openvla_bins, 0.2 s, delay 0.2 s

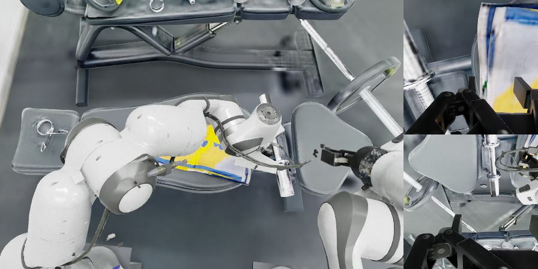R 353 45 767, 4 -13 99, -100 -6 3, 88. L 172 79 1143, -2 39 92, -98 -20 7, 55. Camera 1126, 1 -37 -93

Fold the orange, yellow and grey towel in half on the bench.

128 128 128 128 128 128 255 128 128 128 128 129 128 158
